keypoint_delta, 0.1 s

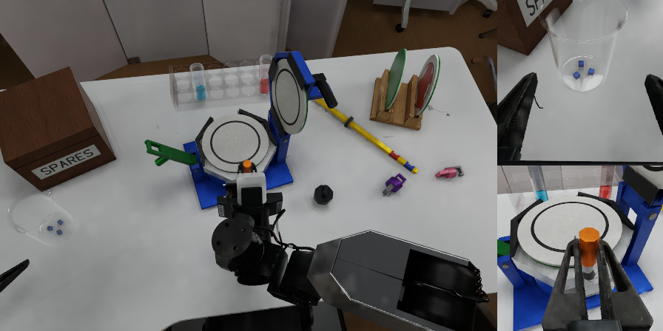R -2 590 288, -6 16 98, 100 1 6, 13. L -422 634 159, 58 34 74, 79 -1 -61, 91. Camera 721, 0 89 45, 100 0 0

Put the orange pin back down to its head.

R502505501515504502489503500 L500500500504500497497500503
